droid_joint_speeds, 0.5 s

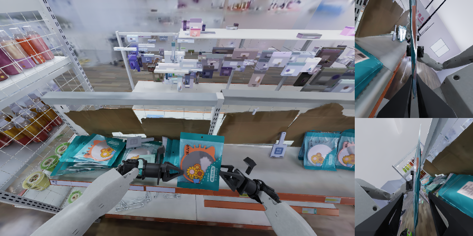R joints 26 -32 6 116 -68 -20 52, 365 -121 211, 35 88 32, 73 -4 -69, 55. L joints -2 48 -28 -117 67 35 45, 361 44 203, -4 -100 -6, -71 -2 71, 9. Torso joints -137. Base. Camera 155 59 723, 71 0 -70, 0 -100 0

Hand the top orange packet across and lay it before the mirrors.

[-0.04, 0.04, 0.03, 0.01, 0.02, -0.02, -0.04, 0.37, 0.00, 0.00, 0.00, 0.00, 0.00, 0.00, 0.00, 1.00, 0.000, 0.000, 0.000, 0.000]
